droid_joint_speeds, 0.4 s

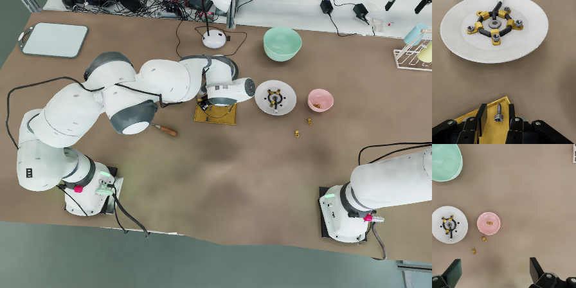R joints 5 -3 -7 -90 0 85 1, 521 -539 510, -2 0 -100, -3 -100 0, 88. L joints -71 49 16 -92 23 115 -136, 433 108 30, 28 58 -76, 90 -44 0, 31. Camera -230 -12 1044, 40 3 -92, 9 -100 1

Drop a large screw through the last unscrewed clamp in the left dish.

[0.00, 0.00, 0.00, 0.00, 0.00, 0.00, 0.00, 0.00, 0.01, 0.02, -0.01, 0.00, 0.00, 0.02, -0.01, 0.66]
